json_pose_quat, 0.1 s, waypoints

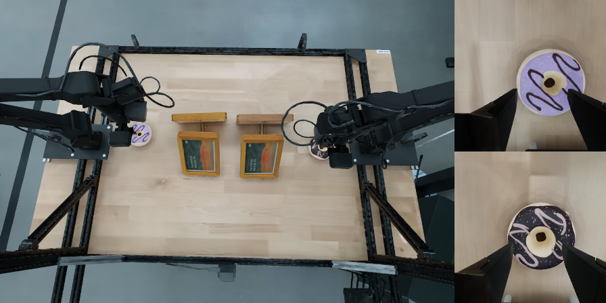R -14 -308 62, -1 15 -99, 100 0 -1, 45. L 42 309 63, 0 -16 -99, -100 0 0, 46. Camera -299 -6 884, 30 1 -95, 2 -100 -1
{"right": {"position": [-0.014, -0.308, 0.062], "rotation": [0.055, -0.704, -0.706, -0.049], "gripper": 0.045}, "left": {"position": [0.042, 0.309, 0.063], "rotation": [0.056, 0.704, -0.705, 0.056], "gripper": 0.046}}

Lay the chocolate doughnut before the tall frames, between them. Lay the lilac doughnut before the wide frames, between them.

{"right": {"position": [-0.024, -0.309, 0.055], "rotation": [0.054, -0.707, -0.704, -0.051], "gripper": 0.046}, "left": {"position": [0.050, 0.310, 0.055], "rotation": [0.056, 0.703, -0.707, 0.054], "gripper": 0.047}}
